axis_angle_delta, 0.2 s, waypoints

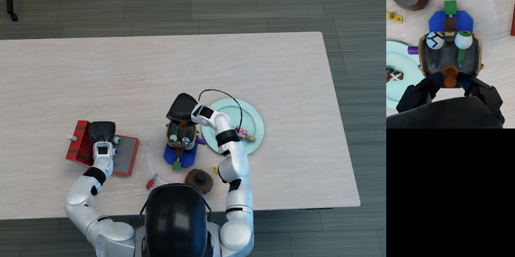R 380 -8 156, -1 -2 -100, 24 97 -2, 18, tips -9 70 129, -9 94 128, -47 40 57. L 359 267 53, 6 20 -98, 99 -14 4, 7, tips 1 77 120, 0 91 125, 45 46 56. Camera 28 -32 1064, 34 -1 -94, -1 -100 1

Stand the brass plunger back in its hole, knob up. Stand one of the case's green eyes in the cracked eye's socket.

right position: -0.2 0.0 -0.5; rotation: -0.83 0.55 0.01 0.8; gripper: 0.0; thumb: 0.0 0.0 0.0
left gripper: 0.0; thumb: 0.0 0.0 0.0; index: 0.0 0.0 0.0
